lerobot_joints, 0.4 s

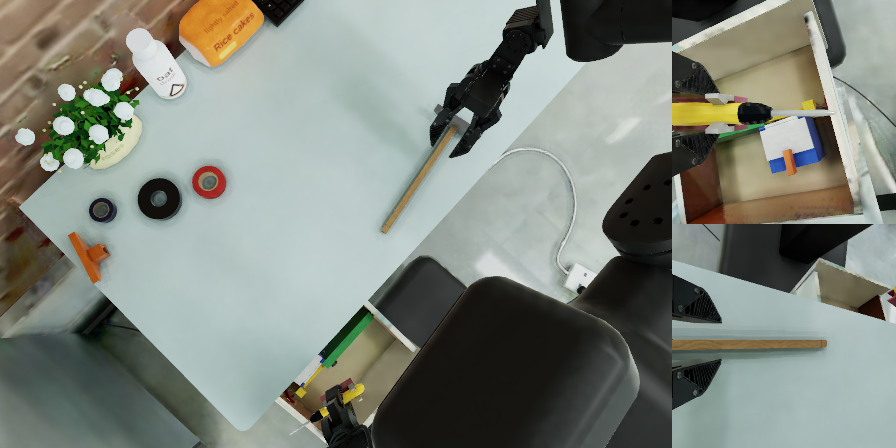R joints -31 -90 71 -102 -18 -17 48, 266 -334 76, -8 52 -85, 99 15 1, 34. L joints 1 54 -91 -131 134 -64 21, 79 138 -69, 26 -19 -95, 92 -25 31, 30. Camera 199 22 998, 11 -12 -99, -73 -69 0
{"right_j1.pos": -31.0, "right_j2.pos": -90.3, "right_j3.pos": 71.3, "right_j4.pos": -102.0, "right_j5.pos": -18.2, "right_j6.pos": -16.6, "right_j7.pos": 48.2, "right_grip.pos": 32, "left_j1.pos": 0.9, "left_j2.pos": 54.3, "left_j3.pos": -91.0, "left_j4.pos": -130.9, "left_j5.pos": 133.7, "left_j6.pos": -64.2, "left_j7.pos": 20.9, "left_grip.pos": 28}

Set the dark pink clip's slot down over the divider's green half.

{"right_j1.pos": -31.0, "right_j2.pos": -90.3, "right_j3.pos": 71.3, "right_j4.pos": -102.0, "right_j5.pos": -18.2, "right_j6.pos": -16.6, "right_j7.pos": 48.2, "right_grip.pos": 31, "left_j1.pos": 5.8, "left_j2.pos": 44.3, "left_j3.pos": -83.6, "left_j4.pos": -120.3, "left_j5.pos": 141.3, "left_j6.pos": -63.8, "left_j7.pos": 10.8, "left_grip.pos": 0}
